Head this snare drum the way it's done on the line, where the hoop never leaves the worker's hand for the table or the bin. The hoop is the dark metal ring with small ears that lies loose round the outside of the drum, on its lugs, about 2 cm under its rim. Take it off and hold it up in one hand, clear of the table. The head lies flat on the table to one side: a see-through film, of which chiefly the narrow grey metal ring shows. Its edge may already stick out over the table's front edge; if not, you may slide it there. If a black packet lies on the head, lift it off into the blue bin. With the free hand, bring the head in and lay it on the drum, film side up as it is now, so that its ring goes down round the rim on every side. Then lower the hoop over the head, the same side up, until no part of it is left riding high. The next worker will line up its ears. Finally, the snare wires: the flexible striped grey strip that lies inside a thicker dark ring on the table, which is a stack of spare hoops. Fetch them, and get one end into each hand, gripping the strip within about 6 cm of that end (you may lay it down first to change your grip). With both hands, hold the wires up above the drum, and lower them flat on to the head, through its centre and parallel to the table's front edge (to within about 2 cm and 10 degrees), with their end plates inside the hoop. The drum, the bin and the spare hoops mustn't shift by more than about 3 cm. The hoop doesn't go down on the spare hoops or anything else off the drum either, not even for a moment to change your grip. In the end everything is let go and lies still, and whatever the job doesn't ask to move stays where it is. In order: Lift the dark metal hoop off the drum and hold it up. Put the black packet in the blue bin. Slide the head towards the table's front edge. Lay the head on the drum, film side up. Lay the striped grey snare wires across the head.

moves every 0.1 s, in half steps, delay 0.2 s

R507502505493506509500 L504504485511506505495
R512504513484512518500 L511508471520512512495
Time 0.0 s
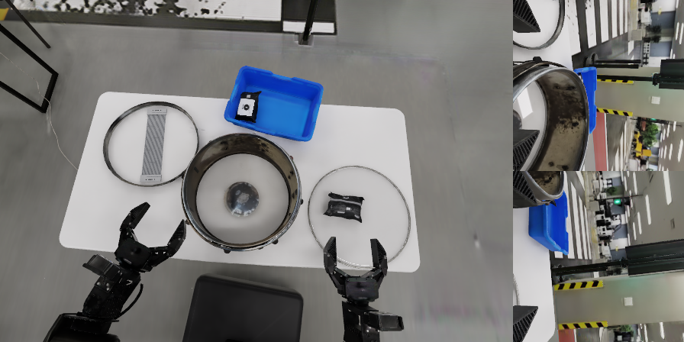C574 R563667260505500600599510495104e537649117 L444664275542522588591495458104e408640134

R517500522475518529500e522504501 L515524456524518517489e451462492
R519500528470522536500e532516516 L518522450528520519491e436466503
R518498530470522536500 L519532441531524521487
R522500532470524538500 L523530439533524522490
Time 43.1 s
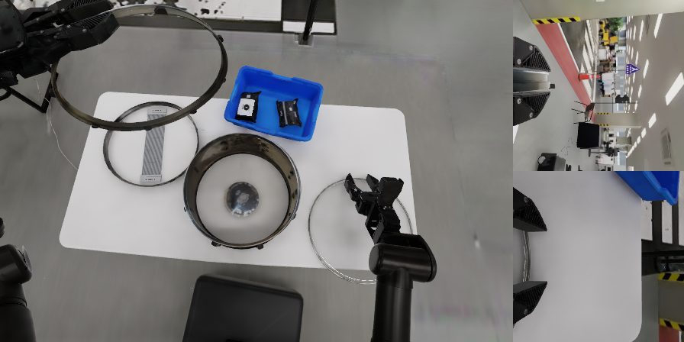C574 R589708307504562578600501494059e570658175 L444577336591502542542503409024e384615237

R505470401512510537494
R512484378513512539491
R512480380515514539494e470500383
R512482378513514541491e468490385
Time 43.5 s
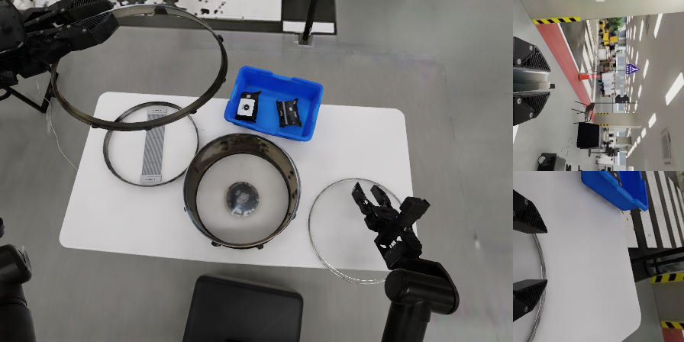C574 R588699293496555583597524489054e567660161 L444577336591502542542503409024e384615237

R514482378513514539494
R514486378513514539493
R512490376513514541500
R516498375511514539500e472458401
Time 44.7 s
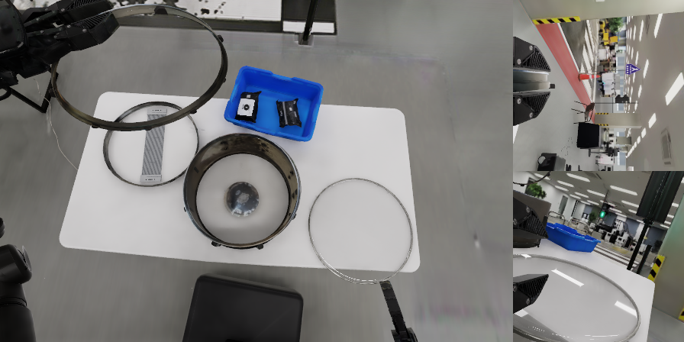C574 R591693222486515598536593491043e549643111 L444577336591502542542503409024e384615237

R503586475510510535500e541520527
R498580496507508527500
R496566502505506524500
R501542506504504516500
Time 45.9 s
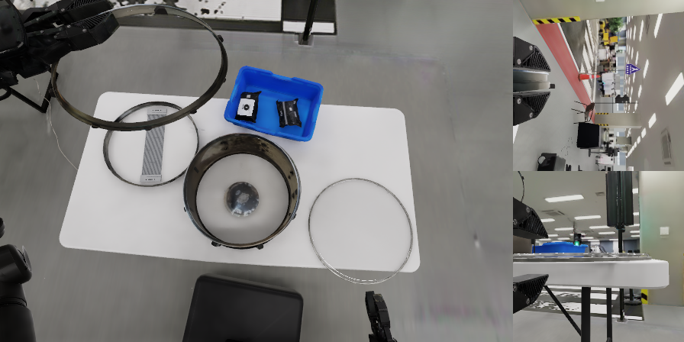C574 R591714213492501600500600499043e558648118 L444577336591502542542503409024e384615237

hold
R498500518
R496500535
R496496531
R497496527502502500493
R499498526502502500493
R497496529502500500495e519498504
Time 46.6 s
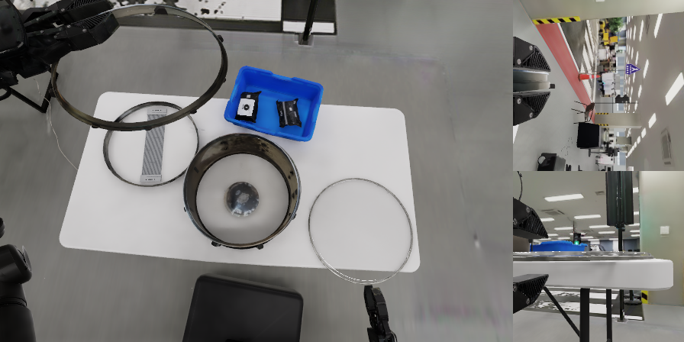C574 R590714218492501600500600499042e558649120 L444577336591502542542503409024e384615237

R499498522e522494501
R492504515498498500490
R493502513500500500490
R498496516502500500492
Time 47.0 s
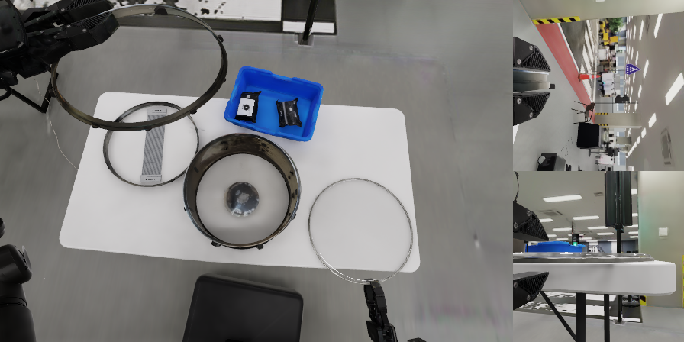C574 R590714223493500600500600500036e560649121 L444577336591502542542503409024e384615237

R498498516
R498498516e514496502
R499500510500500500473e514494498
R496502500498498500473
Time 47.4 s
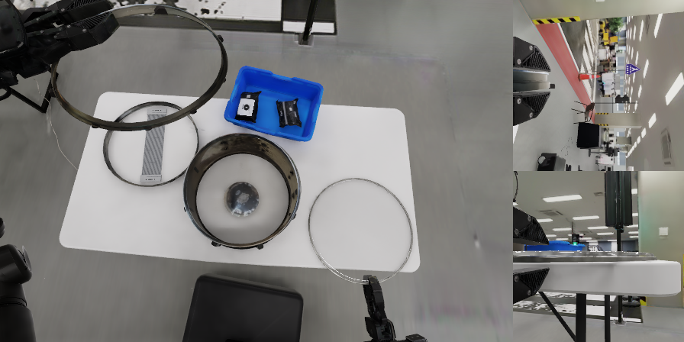C574 R590714226493500600500600500027e560650122 L444577336591502542542503409024e384615237

R496502498498498500482
R498500498500500500487
R498500500500500500487
R498502500500500500487
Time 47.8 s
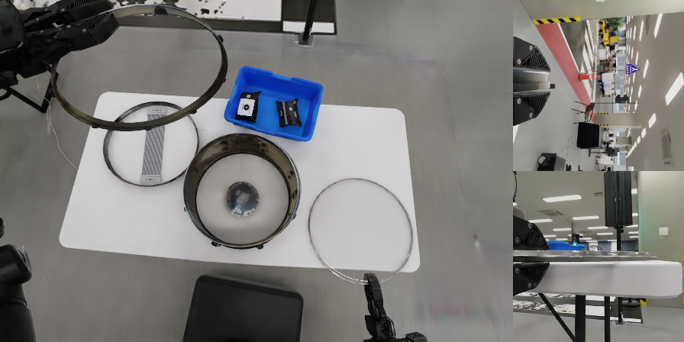C574 R590714226493500600500600500014e561649121 L444577336591502542542503409024e384615237

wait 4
R500474500
R500450500
R502424500
R504410502
R504404502e502456451
R504404500e507452455
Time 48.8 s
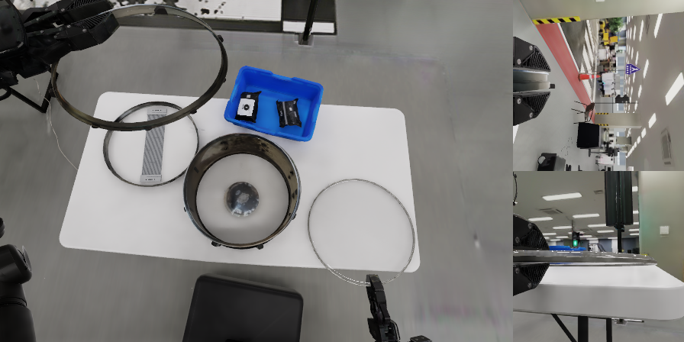C574 R589705226493502600500600498014e560645115 L444577336591502542542503409024e384615237

R502394500504498500490
R504382500506500499490
R504370502510500499490
R502370502510500499490
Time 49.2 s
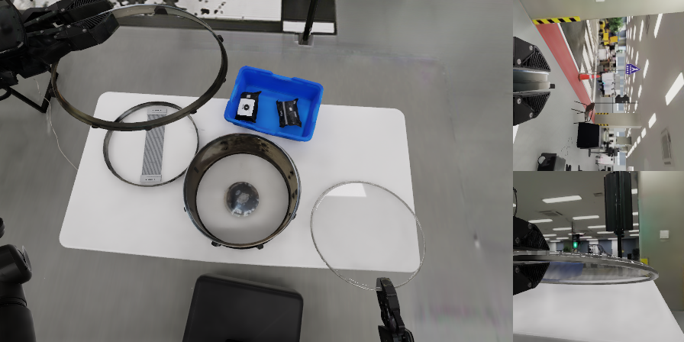C574 R589687226493501600499600499014e559636106 L444577336591502542542503409024e384615237

R500372502508500499490
R500374502508500499490e508440467
R479396509508496499490e511448475
R460422517504494498490
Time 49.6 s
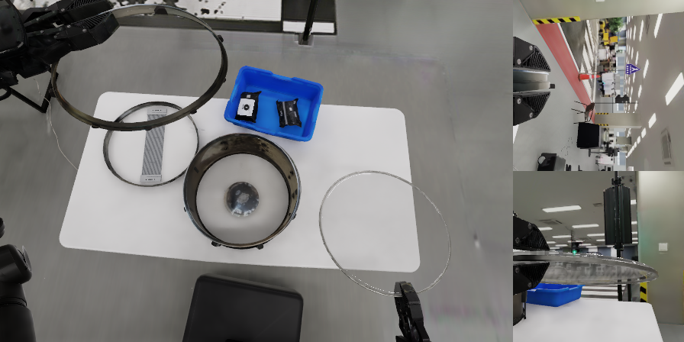C574 R589663226494497600499600503014e557627099 L444577336591502542542503409024e384615237

R427452529502490500490
R408470537502488500490
R388484541500486502490e498504502
R388482543502488502490e504506504
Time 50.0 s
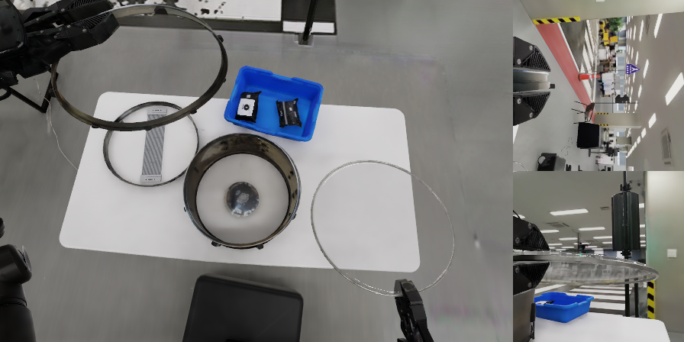C574 R579651230488497599500600503014e557621096 L444577336591502542542503409024e384615237

R384484542500486502490
R384484544500486502490
R387482545502486502490
R388484543502488504490e505540526
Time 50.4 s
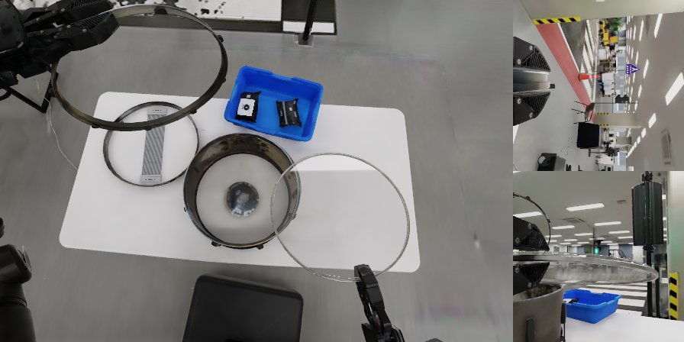C574 R556651238479500598500600500014e556624098 L444577336591502542542503409024e384615237

R388486543504488504490e505544530
R384488542504488504490
R386490543506490503490
R390492545507490505490e487560548
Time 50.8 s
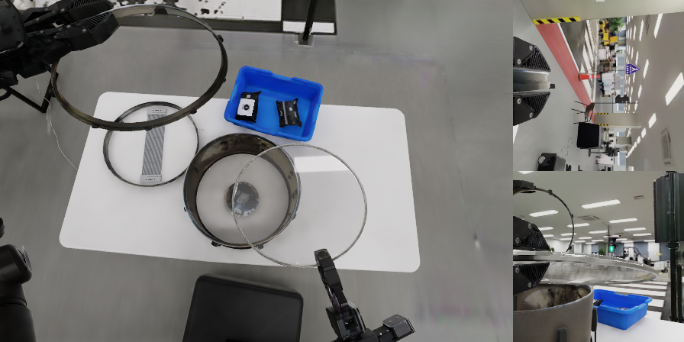C574 R534652247471501596501600500014e555632103 L444577336591502542542503409024e384615237

R400494540505490505490e500552550
R407496535502490504490
R429494528502492504490
R446492522504494502490e506530536
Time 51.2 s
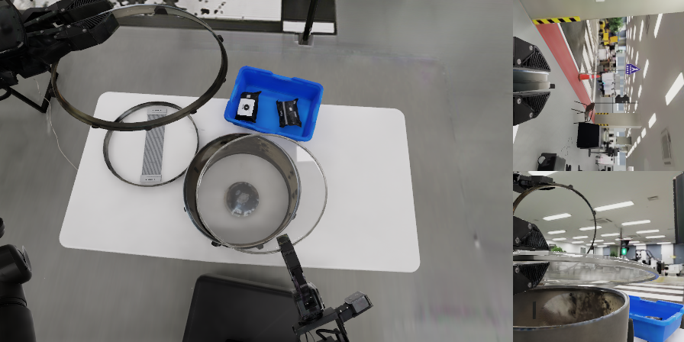C574 R513653255464499593500600501014e552643111 L444577336591502542542503409024e384615237

R463494514e522520530
R471494509
R487492506
R498490504e507504507
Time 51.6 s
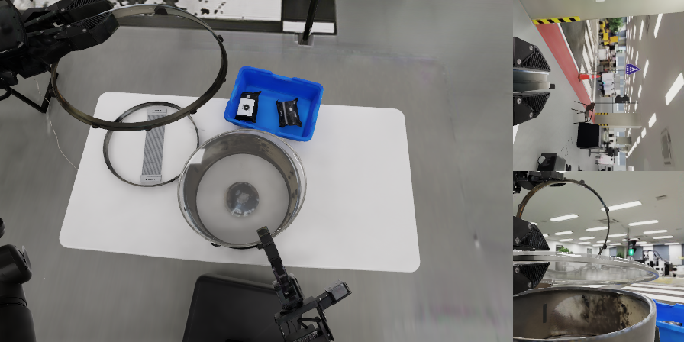C574 R502653258461498592500600502014e552648117 L444577336591502542542503409024e384615237

R502492504e511502505
R500492502
R500492502
R502492502
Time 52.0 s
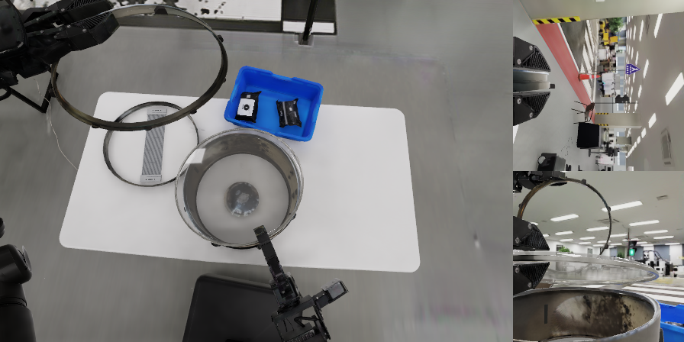C574 R501653259461498592500600502014e552649118 L444577336591502542542503409024e384615237

R502492502
R502492502
R502496500
hold
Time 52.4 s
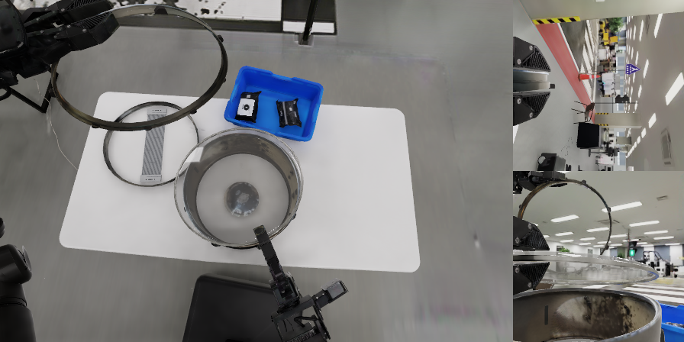C574 R501653259461498592499600502014e552649119 L444577336591502542542503409024e384615237

hold
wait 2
R502520502498500500490
R502540502496500500490
R502556502494500499490
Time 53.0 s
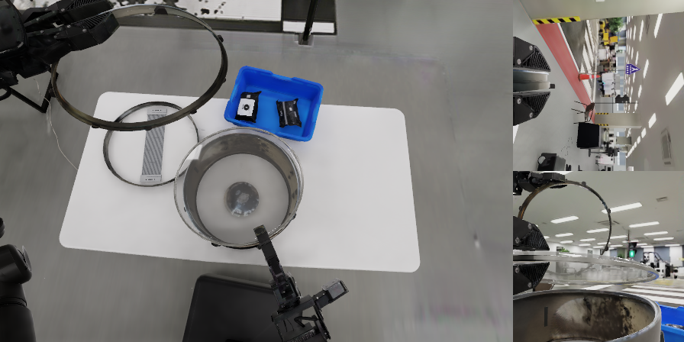C574 R501653259461497592499600503014e553649119 L444577336591502542542503409024e384615237

R502554502496500496490e522504514
R502548498e527502511
R499544492
R499536488
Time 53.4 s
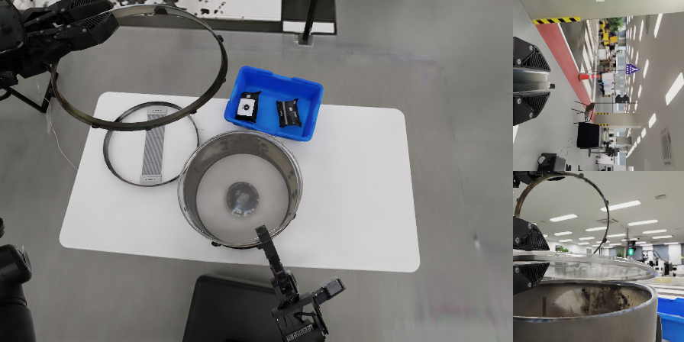C574 R502660259462498592499600502014e554650120 L444577336591502542542503409024e384615237

R501532488
R501524490496498498514
R501516492
R501510492496500498507
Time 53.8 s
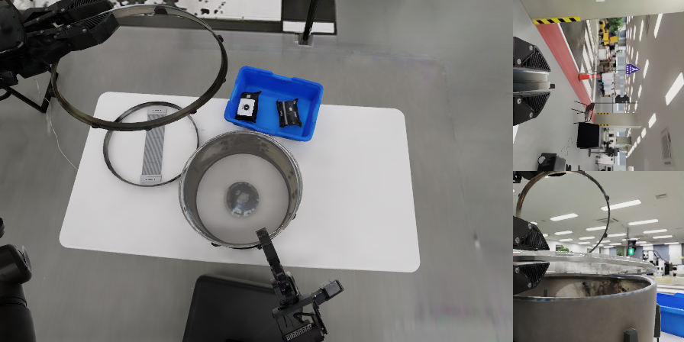C574 R503664258461498592499600502014e556649120 L444577336591502542542503409024e384615237

R501506490
R506510483e517490492
R510516479e521486490
R507520475
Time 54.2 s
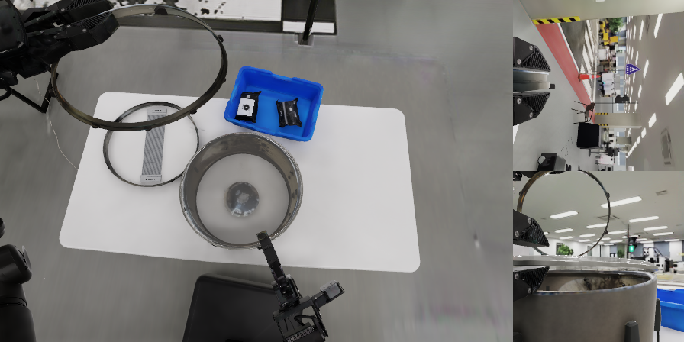C574 R503665256461500592500600500023e557648119 L444577336591502542542503409024e384615237

R507520475
R509520475
R509520475
R512520468
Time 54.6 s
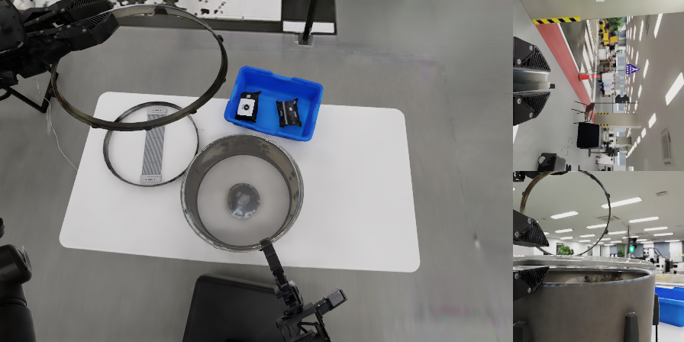C574 R505667252461499592500600501023e561645116 L444577336591502542542503409024e384615237

R514520466
R509518477
R508514481498500500519
R510512479498500500519
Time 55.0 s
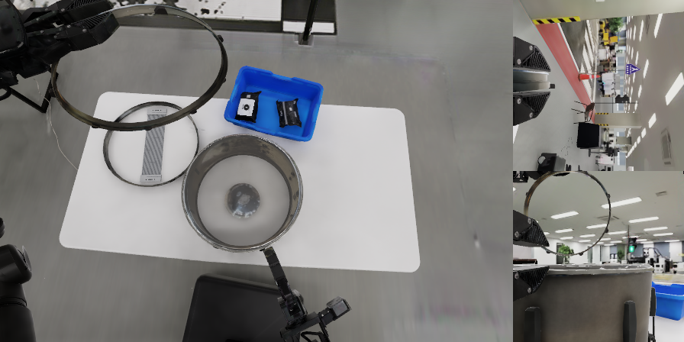C574 R507669246461499592500600501023e563641113 L444577336591502542542503409024e384615237

R509516477496500498515
R508514481498500498506
R506512483
R506512483
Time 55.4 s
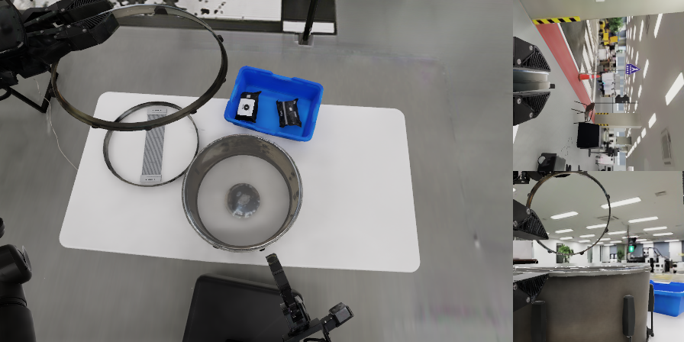C574 R509670243461499592499600501040e564638111 L444577336591502542542503409024e384615237

R506514483
R506512485
R505510489
R501510494
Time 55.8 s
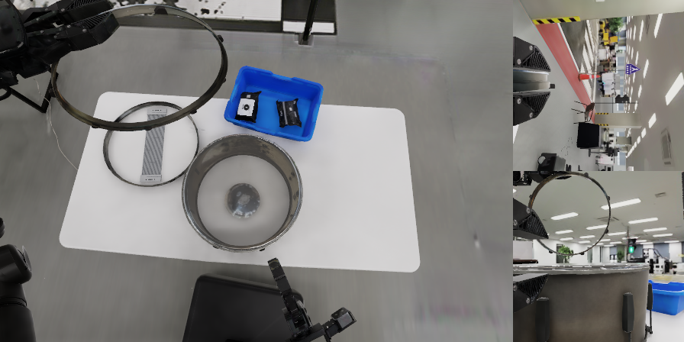C574 R510671240461499592499600501041e565636109 L444577336591502542542503409024e384615237

R500508498
R500508498
R500508498
R500508498
R500508498
R500506498
hold
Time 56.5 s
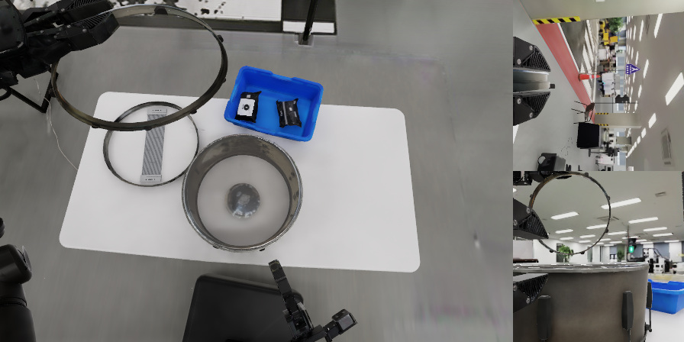C574 R510671239461499592499600501041e566636109 L444577336591502542542503409024e384615237

hold
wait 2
R514498498505494487507 L523500489502504502490
R526494499511490477507 L544500479504508502490
R536490500519488470512 L578502463506516501490
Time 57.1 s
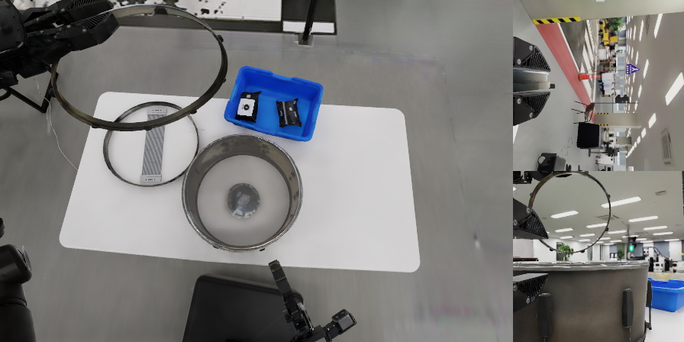C574 R511672239460500592501600500042e567635109 L444577336591503542542504409024e384615237

R536490498519486470509 L597504452506520501490
R540494497518486468514 L609504447508522503490
R540492497518488468510 L609504447508520503490
R540492497518488468514 L610504445508520503490
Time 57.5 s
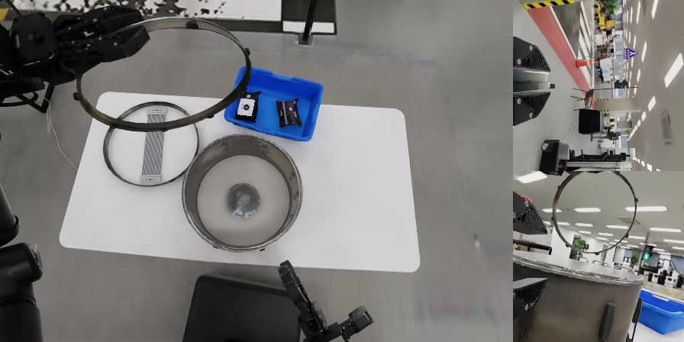C574 R517670238452499588521597513054e576632111 L460577328595502532532508406024e387618239

R538492498518486468510 L610502443510522503490
R538492500518486468514 L596506439514520502490
R538492500516488468510 L579512432517516504490
R536492502516488468514 L547528418523508505490
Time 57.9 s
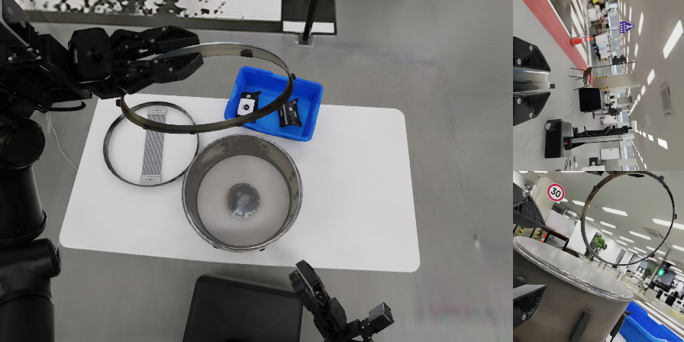C574 R525669237443500582541587529069e585627114 L481577317598502518518515403024e393622240

R532492502518486468510 L527538406529502505490
R533492504518486468515e521484512 L513544404531500504490
R531492506519488470511e517486510 L513546402531500504490e473556427
R533492510519488470508 L513552406531500504490e477552422
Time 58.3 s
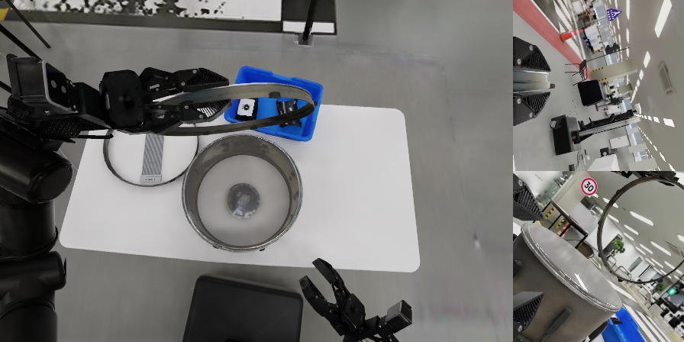C574 R532667238436504577556570543083e592622118 L490583301599502514512533406024e391629234

R536490514518486468500 L513554406531500504490
R534488518518486468500 L512560410531500504490
R533488520518488468500 L512562412531500504490
R529488525518488468500 L511566418529500505490
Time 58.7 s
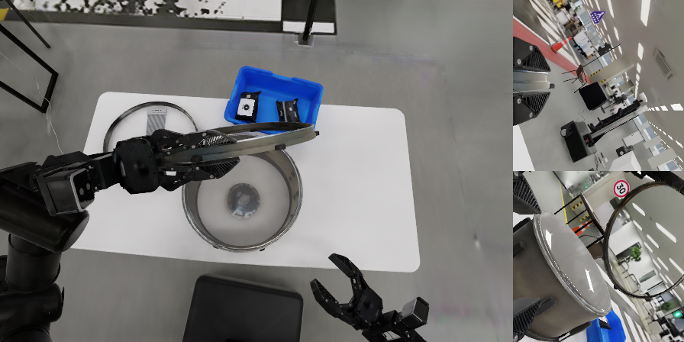C574 R538666240430509571565550557092e597619121 L493593282599502515511554416024e385639218

R526486529518486468500 L509568422527500505490
R524486531518486468500 L508568431527500503490
R524486531518486468500e517498526 L508568433527500503490
R524486529517488472500e513500525 L509572439525500503490
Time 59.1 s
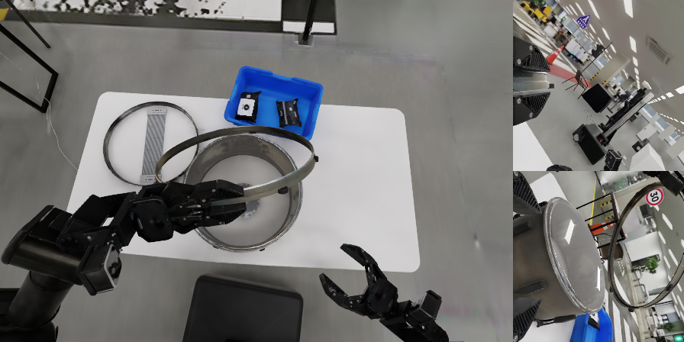C574 R543664244427517566568526568092e602616126 L495606266599503515509571431024e382644200

R522488530515490474500 L509572441525502503490
R514492520512492480500 L508578447525502503490
R510492513509494489500 L507582453525500503490
R505496505504498496500 L505582457523500503490
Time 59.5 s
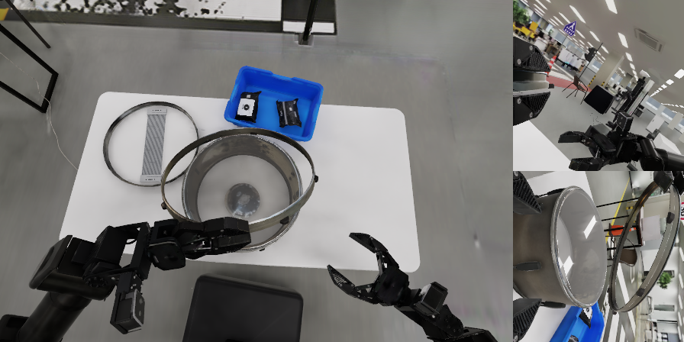C574 R548662250426525562565505576092e605615131 L496620253599502515506584447024e382646185

L505582459522500501490
L506582463524500501490
L504584467523500503490
L503574475519498504490
